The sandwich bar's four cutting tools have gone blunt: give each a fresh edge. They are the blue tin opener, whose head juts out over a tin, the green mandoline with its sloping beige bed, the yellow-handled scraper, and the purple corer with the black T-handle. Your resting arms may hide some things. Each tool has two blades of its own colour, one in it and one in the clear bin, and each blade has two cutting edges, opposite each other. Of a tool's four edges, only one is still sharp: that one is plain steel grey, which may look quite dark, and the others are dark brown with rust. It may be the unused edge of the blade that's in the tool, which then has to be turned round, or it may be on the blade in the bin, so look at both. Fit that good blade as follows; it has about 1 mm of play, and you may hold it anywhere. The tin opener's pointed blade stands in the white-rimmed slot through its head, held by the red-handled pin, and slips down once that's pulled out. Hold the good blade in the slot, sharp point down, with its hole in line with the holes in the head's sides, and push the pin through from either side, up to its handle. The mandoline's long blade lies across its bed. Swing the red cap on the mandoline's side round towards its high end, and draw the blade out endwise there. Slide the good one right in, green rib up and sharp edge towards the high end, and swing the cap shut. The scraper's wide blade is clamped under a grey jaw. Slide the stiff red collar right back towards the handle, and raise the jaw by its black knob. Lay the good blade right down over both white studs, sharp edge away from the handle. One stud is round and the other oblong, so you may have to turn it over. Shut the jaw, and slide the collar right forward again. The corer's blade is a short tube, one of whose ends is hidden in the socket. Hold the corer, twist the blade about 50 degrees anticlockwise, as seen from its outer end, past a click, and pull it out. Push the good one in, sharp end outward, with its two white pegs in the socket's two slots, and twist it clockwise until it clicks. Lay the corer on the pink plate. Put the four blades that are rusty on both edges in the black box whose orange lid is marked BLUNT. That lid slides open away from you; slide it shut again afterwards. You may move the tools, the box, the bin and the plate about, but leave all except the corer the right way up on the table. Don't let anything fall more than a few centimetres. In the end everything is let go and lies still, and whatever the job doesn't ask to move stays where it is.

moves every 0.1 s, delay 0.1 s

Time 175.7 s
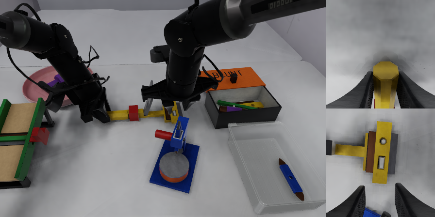C542 R510591350496595529597497525032 L465605357530595504490499599025

R491465504504477498494
R491468503504477497494
R490470503503477497500
R490472503503477497500
R490475503503477497500
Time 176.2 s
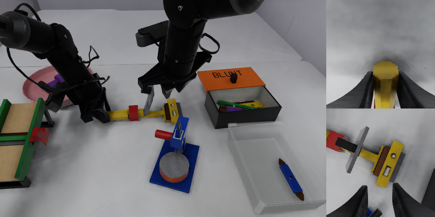C542 R507580353490594531584491554027 L465605357530595504490499599025

R490477502503477497500
R490479502504477497500
R489482502504476497500
R489485502503476497500
R489487503503476497500
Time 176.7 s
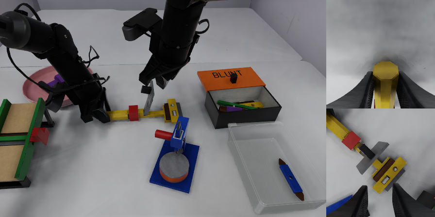C542 R503573354485594532561484578027 L465605357530595504490499599025

R488491503502477496500
R488495503502477496500
R489498503502477496500
R489500503503477496500
R488503504503477496500
